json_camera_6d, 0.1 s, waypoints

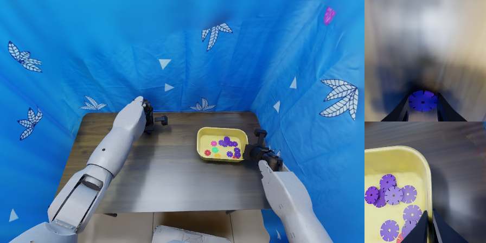R 310 122 852, -5 -16 99, 99 15 7, 6. L -178 47 954, -1 54 84, 8 84 -54, 30. Base. Head 10 58. Camera 844, 0 -54 -84
{"right": {"position": [0.310, 0.122, 0.852], "rotation": [0.158, -0.976, -0.153, 0.986, 0.148, 0.074], "gripper": 0.006}, "left": {"position": [-0.178, 0.047, 0.954], "rotation": [0.997, -0.062, 0.047, 0.078, 0.839, -0.539], "gripper": 0.030}, "base": [0.000, 0.000, 0.000], "head": [0.178, 1.004]}

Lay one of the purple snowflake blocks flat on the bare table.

{"right": {"position": [0.310, 0.122, 0.852], "rotation": [0.167, -0.974, -0.155, 0.985, 0.158, 0.070], "gripper": 0.003}, "left": {"position": [-0.180, 0.049, 0.956], "rotation": [0.997, -0.063, 0.047, 0.078, 0.839, -0.539], "gripper": 0.025}, "base": [0.000, 0.000, 0.001], "head": [0.178, 1.004]}
